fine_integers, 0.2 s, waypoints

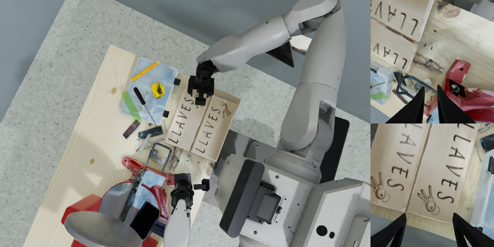R 336 -280 132, -10 41 -91, 96 27 2, 64. L 267 75 173, 9 -28 -95, -42 86 -30, 18. Camera 318 -71 1494, 2 -5 -100, -93 -38 0
33647,-27966,13200,-16751,-22211,-3929,6424,26684,7531,17277,-6827,30042,-4694,1787

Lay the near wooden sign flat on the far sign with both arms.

30320,-30403,13200,-17482,-21697,-3969,6488,25209,5850,16277,-5099,30368,-5088,836
